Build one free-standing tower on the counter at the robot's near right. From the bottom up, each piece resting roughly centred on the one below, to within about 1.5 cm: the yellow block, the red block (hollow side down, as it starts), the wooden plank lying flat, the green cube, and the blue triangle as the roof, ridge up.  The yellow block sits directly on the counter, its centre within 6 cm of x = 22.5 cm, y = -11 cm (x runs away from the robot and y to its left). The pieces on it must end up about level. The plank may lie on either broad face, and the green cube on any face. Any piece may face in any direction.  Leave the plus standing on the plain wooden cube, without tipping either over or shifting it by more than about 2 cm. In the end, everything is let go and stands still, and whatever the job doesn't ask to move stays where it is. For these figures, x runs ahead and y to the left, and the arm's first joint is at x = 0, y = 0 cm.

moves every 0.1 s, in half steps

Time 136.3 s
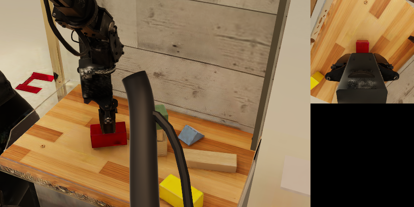C536 R482602373499600500517500401046

R500534500500502500500
R499542498
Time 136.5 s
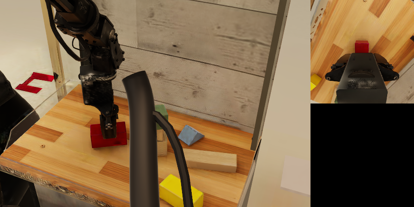C536 R482604373500600501517501401046

R497542497
R499526498499500502474
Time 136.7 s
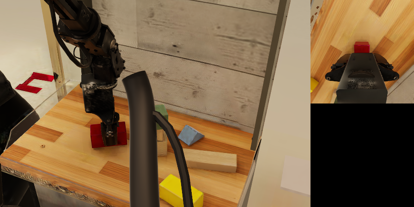C536 R482608373500600500517500401046

R499510498500500500474
R500502500500500500485
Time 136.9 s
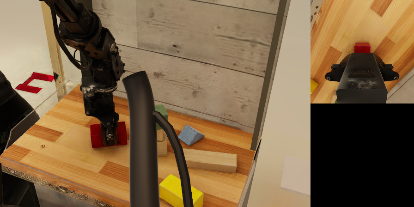C536 R482609373500600500517500401032

R500500500500500500489
R498500499500500500489
R500500500500500500489
R504466507502500499490
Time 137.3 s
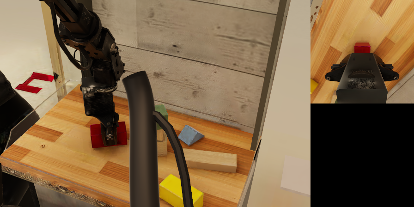C536 R482609373500600500517500401032

R510434515505502497490
R518398501505514497490
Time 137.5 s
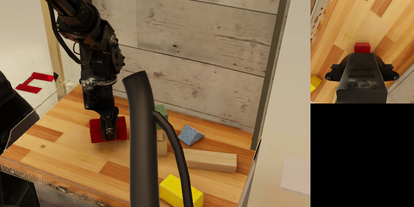C536 R482604373500600499515499401032

R523374490507524498490
R542390449502540499490
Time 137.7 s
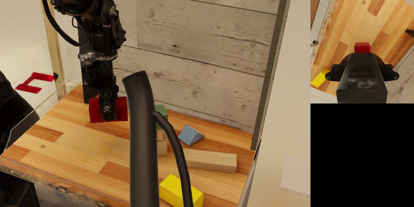C536 R484593371500600500506500400032

R561414417499552502490
R582446402499560502490
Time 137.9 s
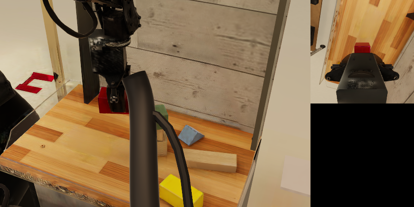C536 R490585364500600500488500401032

R591472400502564501490
R592514400500564500490
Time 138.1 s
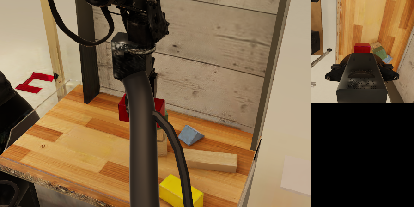C536 R499584354500600500468500405032

R589548406500564500490
R569572425500554500490
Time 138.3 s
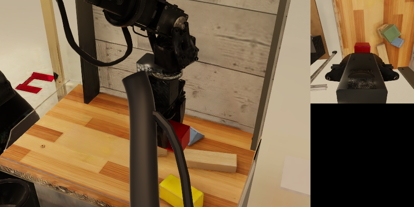C536 R505587348501600501453501412032

R548580442498542501490
R524566465497528503490
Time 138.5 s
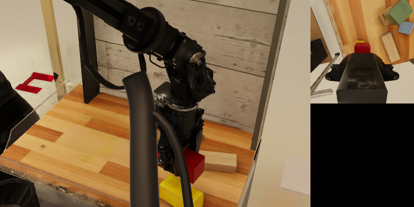C536 R510595343501600501441502419032

R512546478497518503490
R502526494499508502490
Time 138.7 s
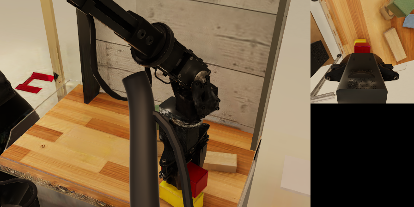C536 R511600341500600500436500423032

R496518499499500502490
R498508499
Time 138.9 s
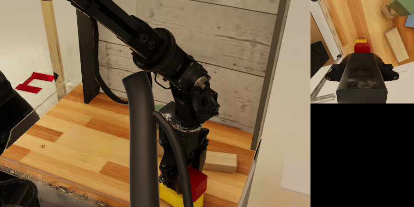C536 R511602340500600500436500423032

hold
hold
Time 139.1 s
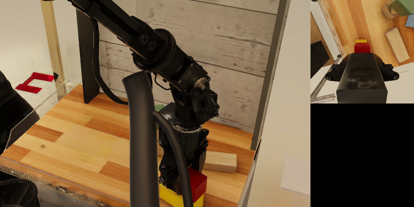C536 R511602340500600500436500423032

hold
R499500502500500500514
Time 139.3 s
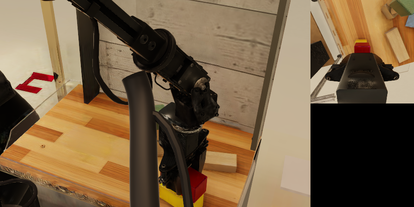C536 R511602340500600500436500423033

R500500500500500500514
R500498500500500500510
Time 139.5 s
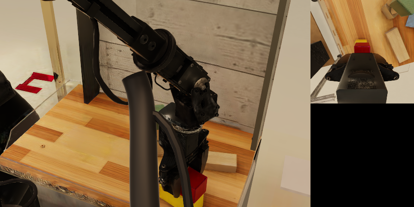C536 R511602340500600500436500423044

hold
R507466506502500499500
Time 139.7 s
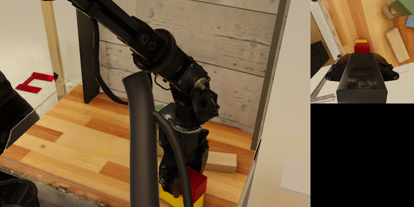C536 R511602340500600499436499423044

R514436510505500495500
R512420518503492495500
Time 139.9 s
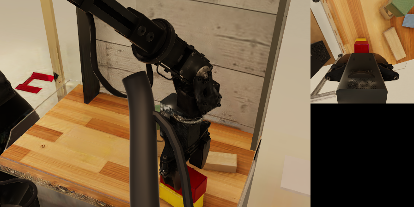C536 R511598341500600499436499423044

R508416525503482495500
R520460551500466500500
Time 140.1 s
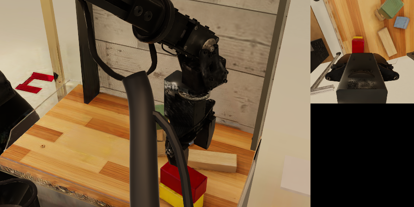C536 R514589344502600501441502419044

R534504575498454501500
R540548585498446501500
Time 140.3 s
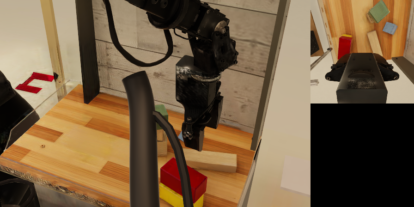C536 R518590351502600502456503410044

R536574584498440501500
R525570562499454502500
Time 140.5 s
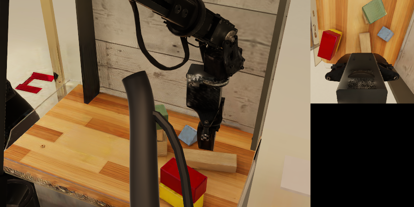C536 R522597358502600501475502403044

R510560540499468502500
R497544510497486503500
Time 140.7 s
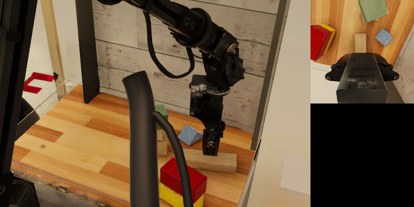C536 R523603361501600501484501401044

R490536491495498505500
R492518490
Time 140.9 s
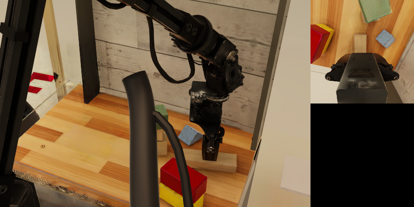C536 R523605361500600500484500401044

R497506495
hold
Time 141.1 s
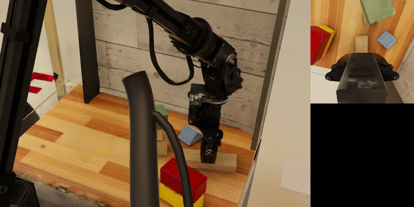C536 R523606360500600500484500401044

hold
R503512497500502500500
R508522494
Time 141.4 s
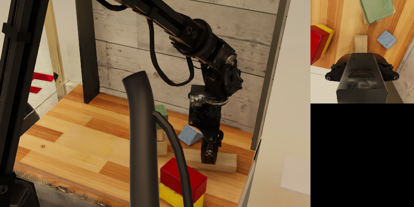C536 R523606360500600500484500401044

R504528493499502502500
R502528492
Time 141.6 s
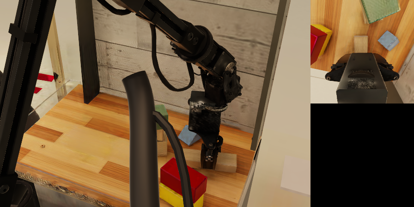C536 R523609360500600500484500401044

R501516496500502500475
R499506498500502500475
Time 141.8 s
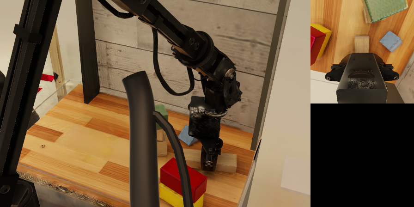C536 R523611360500600500484500401031

R500500500500500500486
R500500500500500500492
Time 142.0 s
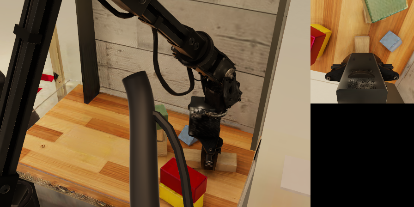C536 R523611360500600500484500401028

R501500498500500500492
R501500498500500500492
R499468496500510500490
R497436489500520500490
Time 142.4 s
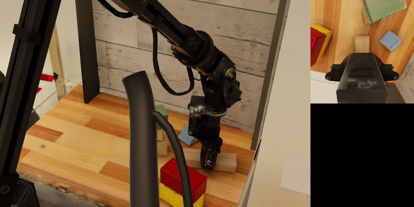C536 R523609360499600499481499402028

R479404461500540500490
R468384442502556499490
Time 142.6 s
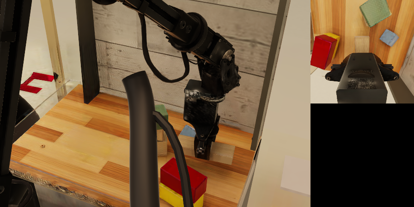C536 R520600356498600499465498406028

R460412423505556497490
R456444414508552494490
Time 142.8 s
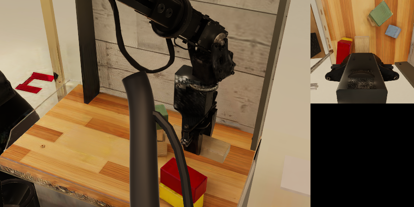C536 R515593348499600500448499415028

R468486432503538497490
R486510459503524497490
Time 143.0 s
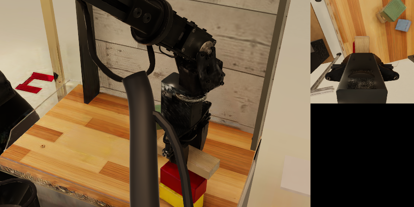C536 R512592343499600500440500420028

R494522484500510500490
R494524492497502503490
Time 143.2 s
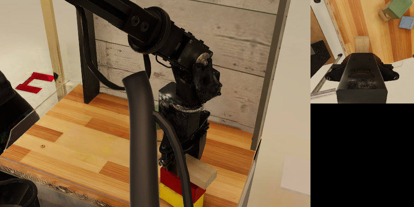C536 R511594341500600501437500423028

R498514499
R498506499
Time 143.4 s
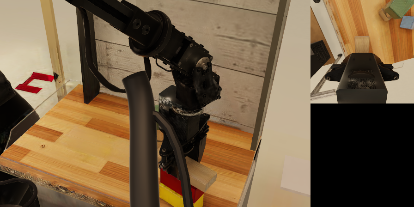C536 R511596341499600500437500423028

R498500499
hold
hold
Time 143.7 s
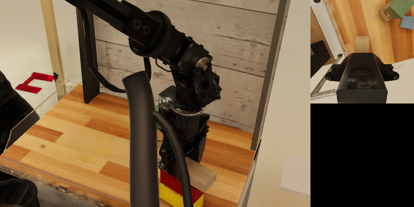C536 R511596341499600500437500423028

R500500500500500500517
R500498500500500500517
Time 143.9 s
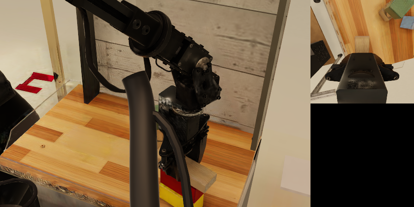C536 R511596341499600500437500423032

R500498500500500500513
hold
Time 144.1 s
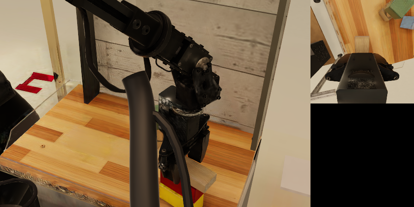C536 R511596341499600500437500423044

R504462509501504496500
R508426519504508493500
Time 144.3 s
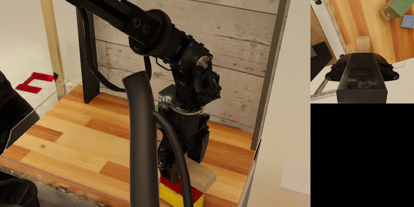C536 R511593341499600500434499425044

R492408547503530495500
R473402578505550497500
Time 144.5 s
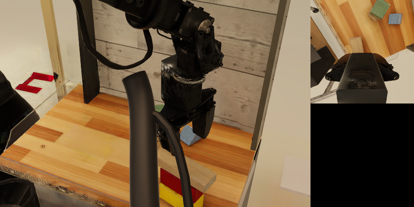C536 R511586344500600500425500434044

R459450607502554501500
R451494624499558502500
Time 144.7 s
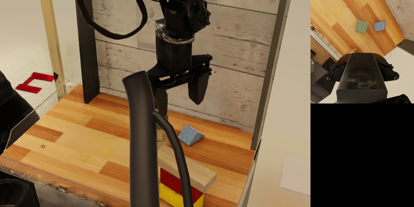C536 R508579357502600503409503459044

R456532604497542503500
R465548580498526501500
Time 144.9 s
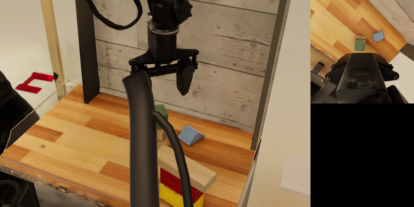C536 R504582367501600501404501474044

R481546534498512501500
R488542499495500505500
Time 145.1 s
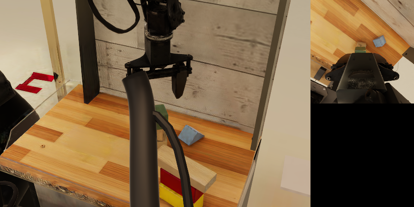C536 R503586370501600501403501477044

R494522490
R497510495
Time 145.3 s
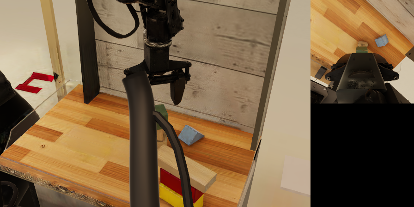C536 R502588369500600500403500477044

hold
hold
R499516502
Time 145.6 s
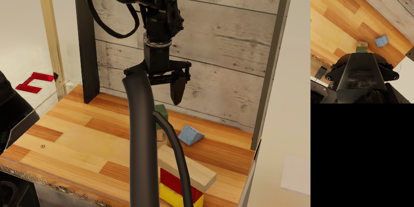C536 R502588369500600500403500477044

R497532503501500502500
R494540498
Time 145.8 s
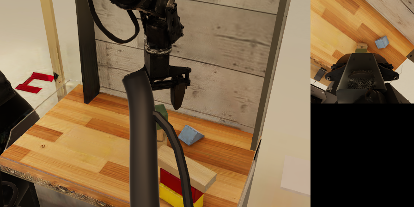C536 R502592369500600501403500477044

R496540499501498502500
R499524498500498500474
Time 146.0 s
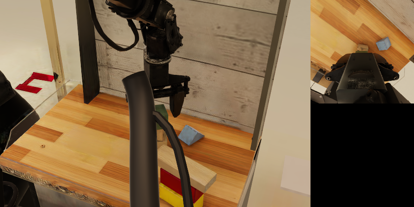C536 R502595369499600501403500477039

R499508496498500501474
R500500500500500500485
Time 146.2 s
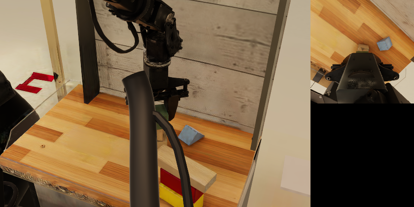C536 R502596369499600501403499477027

R501500498500500500492
R500500500500500500492
R500500500498500499492
R506472485498510499490
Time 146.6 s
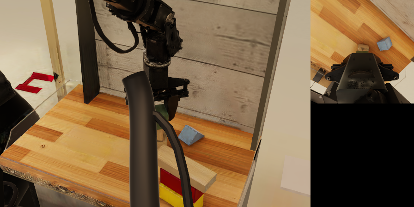C536 R502596369499600501403499477027

R512444470500520500490
R524440432501544498490
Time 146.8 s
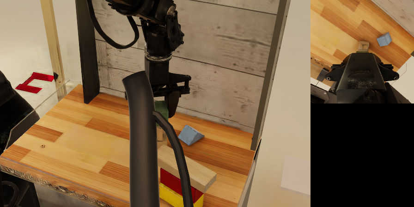C536 R502591366499600500401499486027

R539446399501564496490
R545470384501564498490
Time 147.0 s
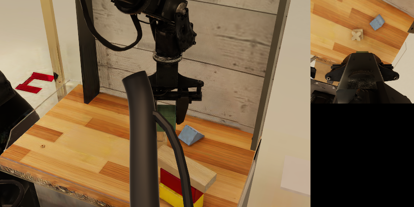C536 R506587356500600501400500507027

R546488390503558495490
R534508420501542498490
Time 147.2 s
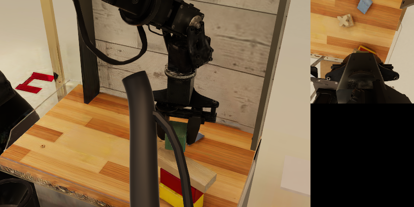C536 R509587346500600500403500525028

R523522446498524499490
R508522477499510502490
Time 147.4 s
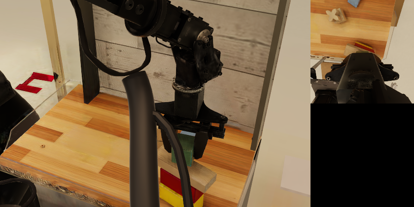C536 R511588343500600501405500530028

R500518494499502502490
R498510501
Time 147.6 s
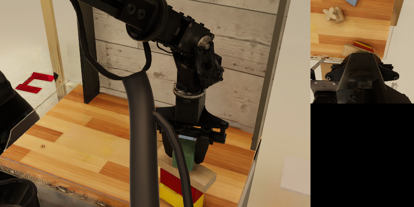C536 R511590342500600500405500531028

R498504499
hold
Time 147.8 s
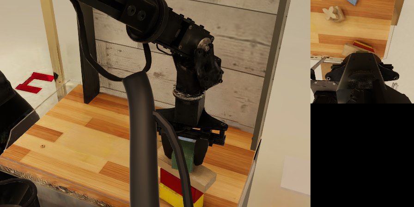C536 R511590342500600500405500531028

hold
R500498500500500500518
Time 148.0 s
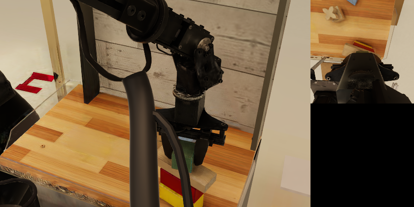C536 R511590342500600500405500531030

R500498500500498500519
R500498500500500500513
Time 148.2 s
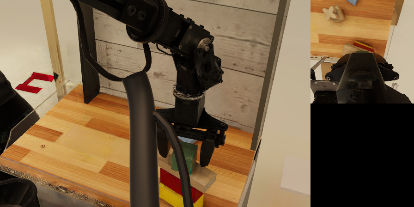C536 R511590342500600500405500531044

hold
R505466503502500499500
